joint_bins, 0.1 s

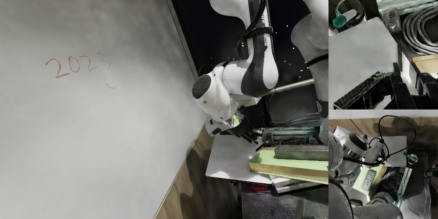R joints 11 1 5 -163 -37 135 -9, 262 -2 96, -21 -50 -84, -86 50 -9, 21. Camera 212 608 451, 50 -85 -19, -83 -40 -39

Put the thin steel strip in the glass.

127 129 128 128 127 129 129 61
